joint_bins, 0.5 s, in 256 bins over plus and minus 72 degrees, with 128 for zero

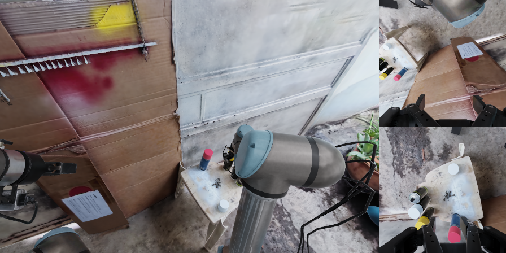R joints 78 -65 120 -154 -87 -26, 566 -275 435, 17 2 -99, -25 97 -3, 49. L joints 50 -147 114 -78 -71 -37, 259 375 865, 48 2 -88, -2 100 2, 88. Camera -40 -14 1371, 68 -1 -73, -2 -100 0

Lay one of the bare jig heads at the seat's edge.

135 167 96 131 125 129 144 128 128 128 128 128 128 255
